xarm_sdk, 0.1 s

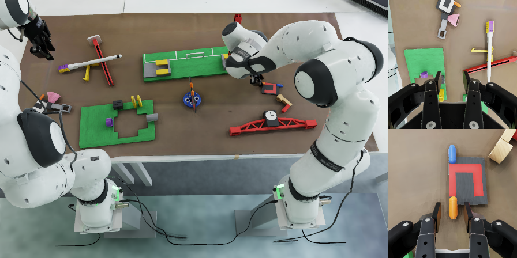R 482 -298 20, -10 -51 -85, -98 18 1, 35. L 413 519 318, 0 -1 -100, 100 7 0, 40. Camera -249 16 1089, 42 0 -91, -2 -100 -1
right.set_servo_cartesian([482.4, -297.9, 19.9, 179.3, -31.5, -100.1])
right.set_gripper_position(342)
left.set_servo_cartesian([413.1, 518.9, 318.2, 179.8, 0.3, 94.1])
left.set_gripper_position(391)

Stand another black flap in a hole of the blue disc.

right.set_servo_cartesian([481.3, -301.1, 16.0, 180.0, -30.4, -100.3])
right.set_gripper_position(346)
left.set_servo_cartesian([412.9, 519.1, 318.2, 179.8, 0.3, 94.1])
left.set_gripper_position(392)
